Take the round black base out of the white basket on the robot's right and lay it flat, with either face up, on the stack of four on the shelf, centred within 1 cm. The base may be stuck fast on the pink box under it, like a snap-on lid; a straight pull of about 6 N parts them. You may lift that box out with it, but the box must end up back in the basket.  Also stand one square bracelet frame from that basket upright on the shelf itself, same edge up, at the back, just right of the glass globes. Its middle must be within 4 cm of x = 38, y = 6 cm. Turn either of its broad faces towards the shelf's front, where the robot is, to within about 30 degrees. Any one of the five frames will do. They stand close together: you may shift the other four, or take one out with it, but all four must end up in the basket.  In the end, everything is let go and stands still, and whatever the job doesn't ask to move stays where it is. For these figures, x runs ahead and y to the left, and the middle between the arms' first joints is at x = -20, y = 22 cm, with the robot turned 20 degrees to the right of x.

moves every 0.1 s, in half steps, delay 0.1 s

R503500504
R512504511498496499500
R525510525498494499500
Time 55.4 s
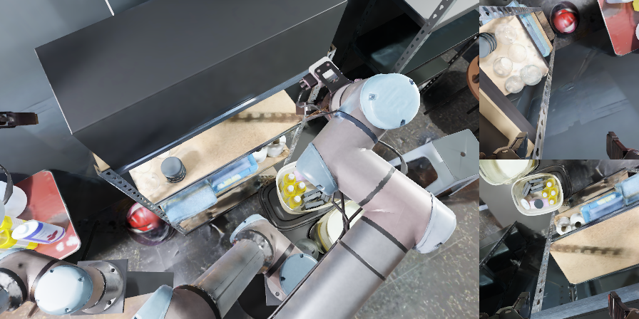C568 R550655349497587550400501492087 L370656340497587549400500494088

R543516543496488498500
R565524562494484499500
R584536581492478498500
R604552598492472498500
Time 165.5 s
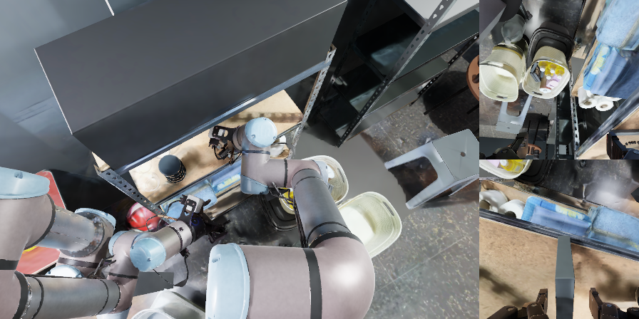C568 R489737360468590529433500426050 L486741303553569549432500573088

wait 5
R501512498509500509500
R504520497517500518500
R505526496522500523500
R506530497526500527500
R506530494526500527500
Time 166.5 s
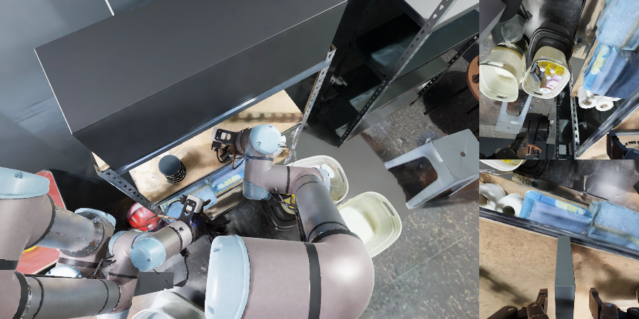C568 R489740359461585535433500426050 L486741303553569549432500573088

R506528494526500527500
R506524494523500526500
R505522496521500525500
R505520496520500522500
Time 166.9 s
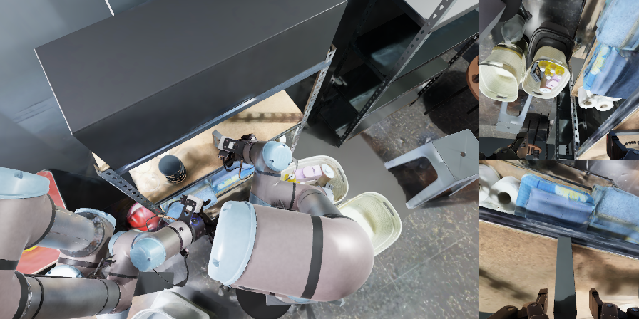C568 R490743359452576543433500426050 L486741303553569549432500573088

R505518496518500521500
R505518496517500518500
R504516497514500516500
R504514497513500514500
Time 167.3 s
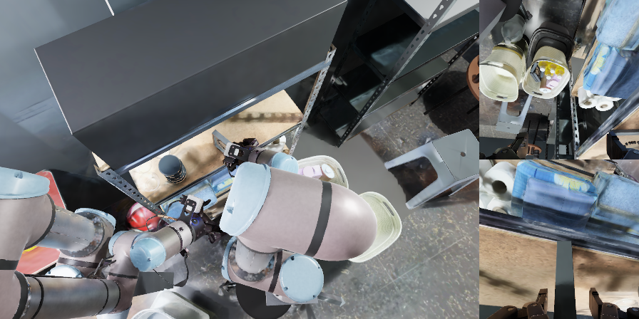C568 R490746358446569549433500426050 L486741303553569549432500573088

R503512499512500511500
R503510499510500510500
R503510499510500510500
R503508499509500509500
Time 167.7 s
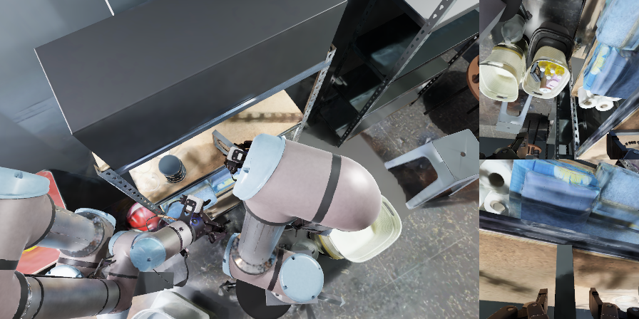C568 R491747358443564552433500426050 L486741303553569549432500573088

R503508499509500509500
R503508499507500508500
R503508499507500508500
R501508498507500508500
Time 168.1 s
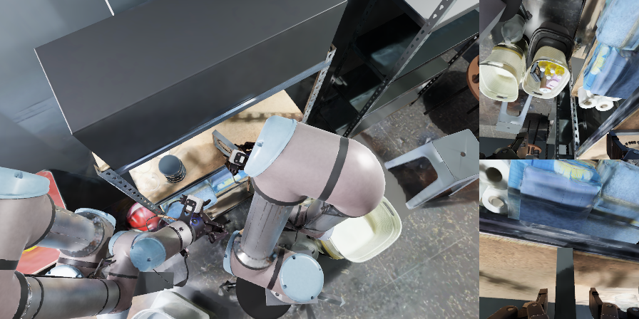C568 R491748358441560554433500426050 L486741303553569549432500573088

R501506498507500508500
R501506498506500506500
R503506499506500506500
R503506499506500506500
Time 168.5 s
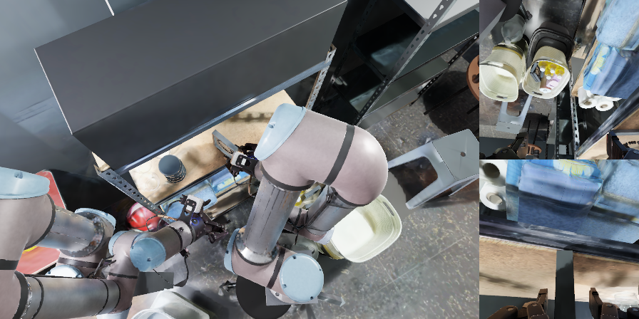C568 R491749358439557555433500426050 L486741303553569549432500573088

R503506499506500506500
R503508499507500508500
R503506499507500508500
R503506499506500506500
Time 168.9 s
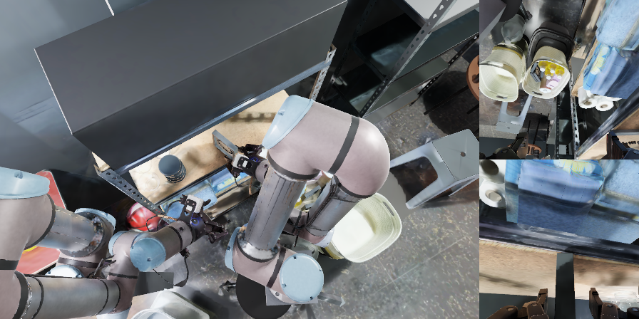C568 R491750358437553557433500426050 L486741303553569549432500573088

hold
hold
hold
hold
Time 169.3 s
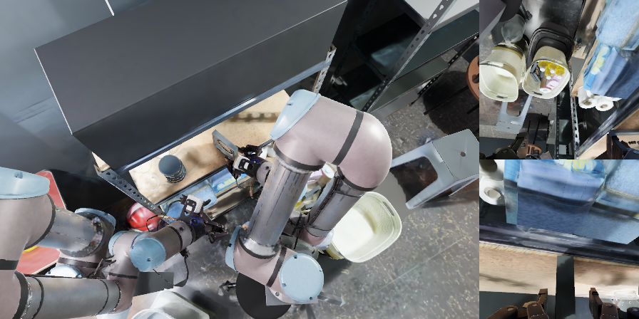C568 R492750358437552558433500426050 L486741303553569549432500573088

hold
hold
hold
hold
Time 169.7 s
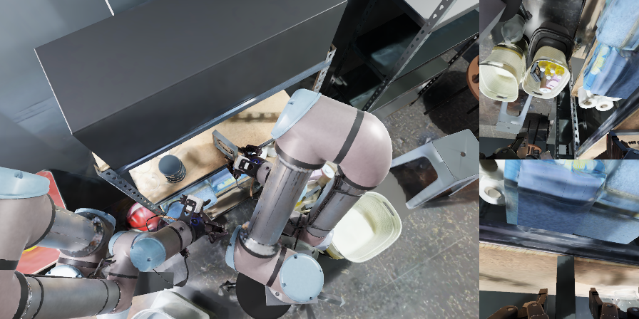C568 R492750358437551558433500426050 L486741303553569549432500573088

R498498499498500499460
R498498499498500499460
R500498500498500499460
hold
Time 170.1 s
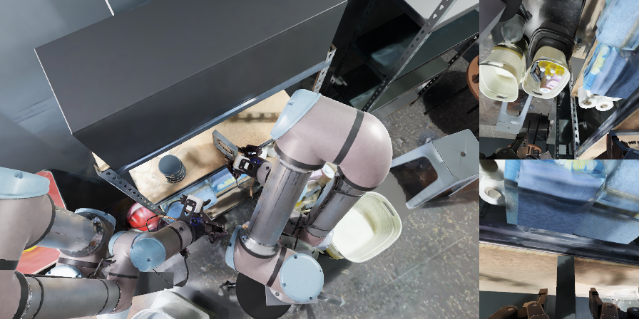C568 R492750358437552558433500426040 L486741303553569549432500573088

R500500500500500500460
R500500500500500500474
R500500500500500500479
R499500502500500500479
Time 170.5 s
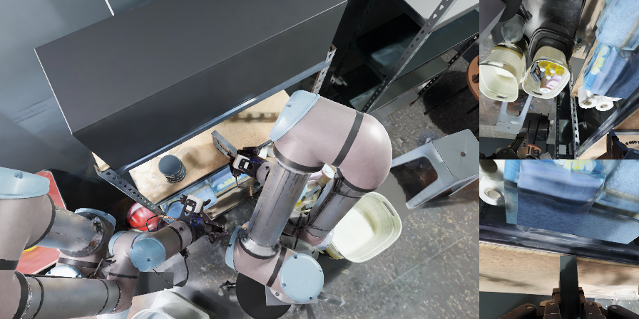C568 R492750358437552557433500426021 L486741303553569549432500573088

R500500500500500500479
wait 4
R493496510502494501490
R484492517502490501490
R476486524500484500490
R470482527500482500490
R468480531500480500490
R469480529500480500490
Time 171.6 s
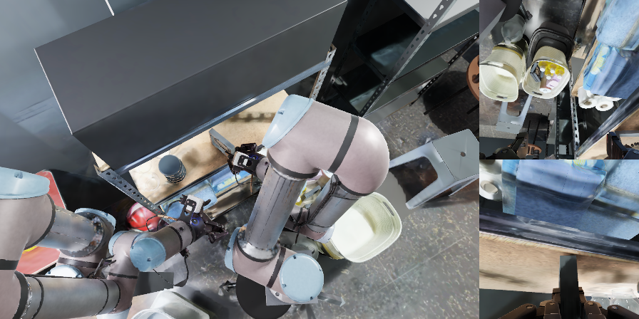C568 R489749360433552553438500422021 L486741303553569549432500573088

R468486531500480500490
R465490531500478500490
R464494533500478500490
R464496533500476500490
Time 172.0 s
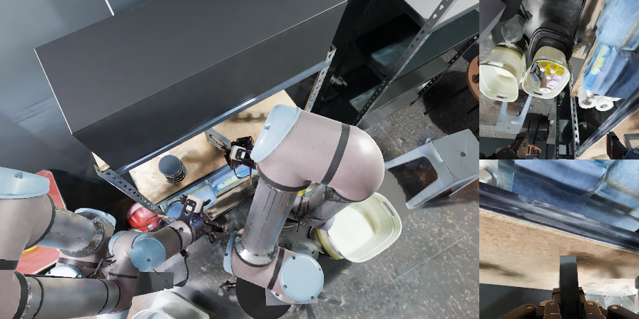C568 R485747364429552547445500417021 L486741303553569549432500573088

R463496535500476500490
R472496528500480500490
R470498527500480500490
R470498527500480500490
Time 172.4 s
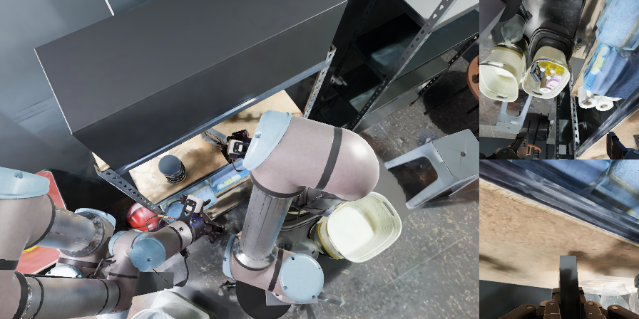C568 R482747368425552541452500413021 L486741303553569549432500573088

R469498529499480502490
R465498531499478502490
R464498533499476502490
R473498526500482500490
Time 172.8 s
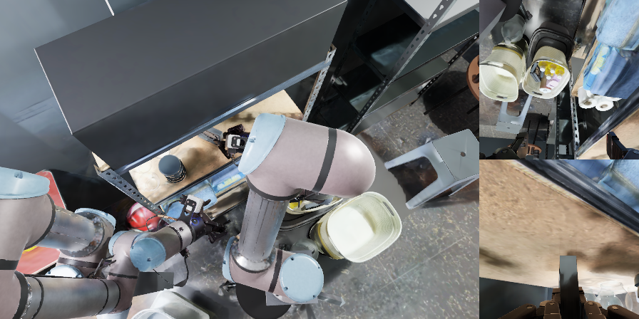C568 R478747372421552534460500408021 L486741303553569549432500573088

R473500526500480500490
R470500527500480500490
R469500529500478500490
R465500531500478500490
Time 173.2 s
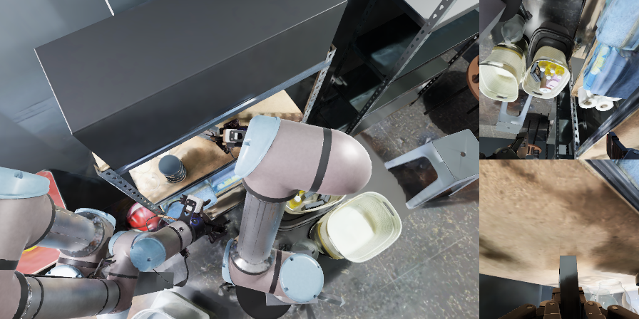C568 R475747374419552528467500406021 L486741303553569549432500573088

R464500533500476500490
R471500525500482500490
R471500525500482500490
R471502525499482502490
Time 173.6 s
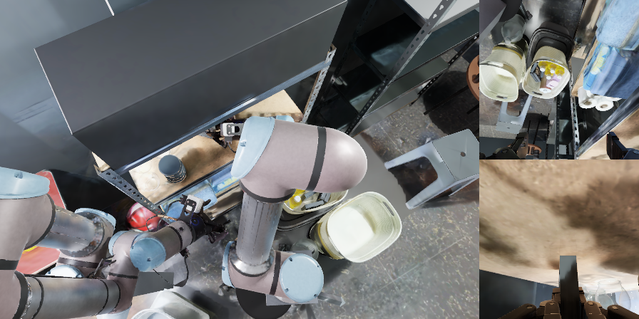C568 R471747378417552521475500403021 L486741303553569549432500573088

R469502529499480502490
R465502531499478502490
R464500533500476500490
R471500525500480500490
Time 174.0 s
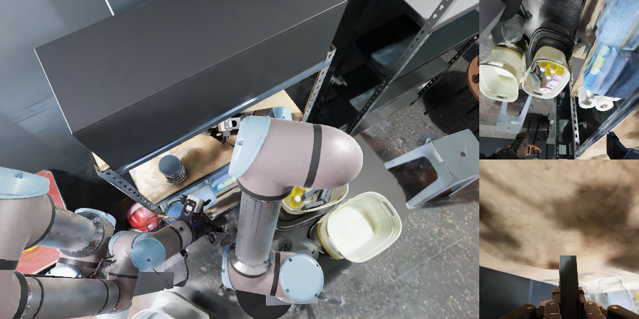C568 R468747382416552514483500401021 L486741303553569549432500573088

R471500525500480500490
R471502525500480500490
R469502529500478500490
R468502531500478500490
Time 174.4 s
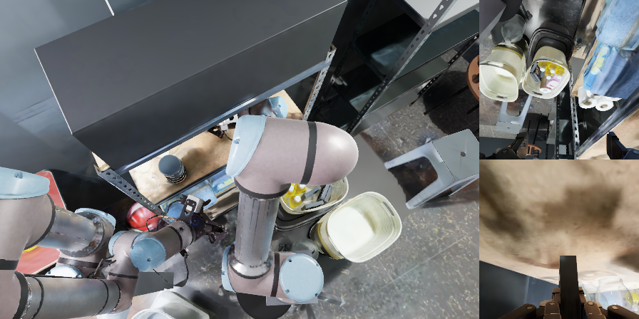C568 R464747385415552506493500400021 L486741303553569549432500573088

R468502531500478500490
R473502524498482499490
R474502523498482499490
R475504521498484499490
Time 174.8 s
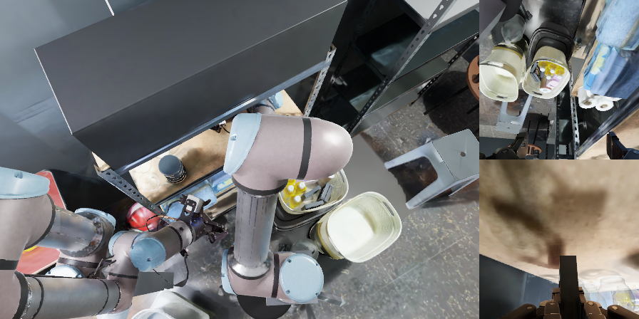C568 R460747389414552499501500400021 L486741303553569549432500573088

R477504522500484500490
R478504520500486500490
R479504518500488500490
R480504517500488500490
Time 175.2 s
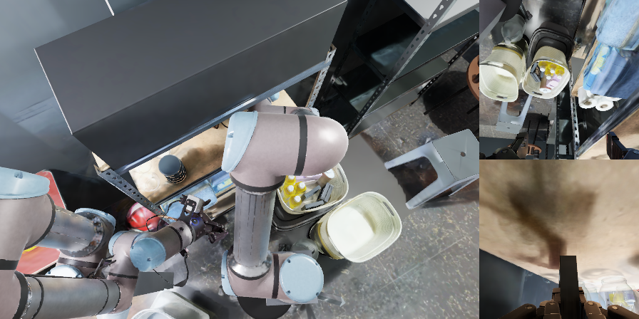C568 R458747392415552494508500400021 L486741303553569549432500573088

R483504516500490500490
R484504514500490500490
R486504513500490500490
R487504511497492501490
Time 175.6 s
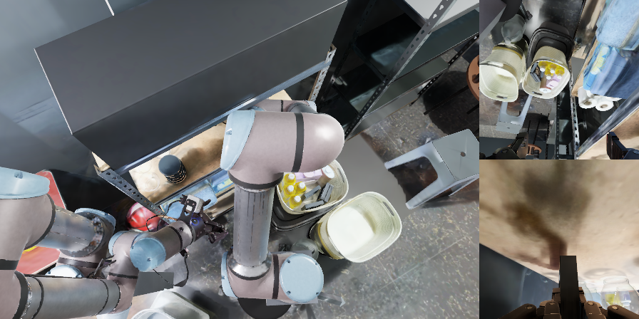C568 R456747393415552491511500401021 L486741303553569549432500573088

R488504510497492501490
R490502506498494499490
R491504504
R494506503
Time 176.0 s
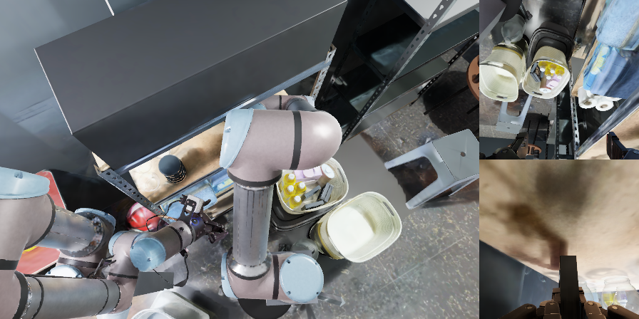C568 R455748395415552488514500401021 L486741303553569549432500573088

R494508503
R495510504
R496510503
R496510503
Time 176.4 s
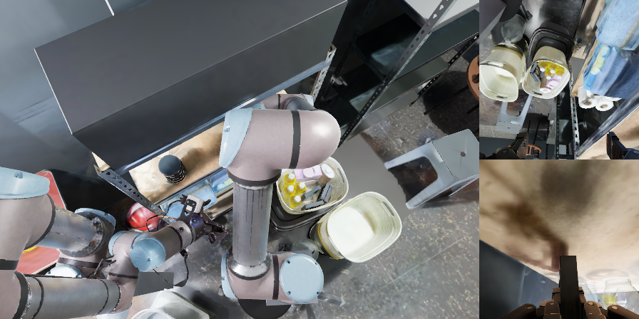C568 R454748395416552487515500401021 L486741303553569549432500573088

R496508503
R495508502
R495508502
R495508502
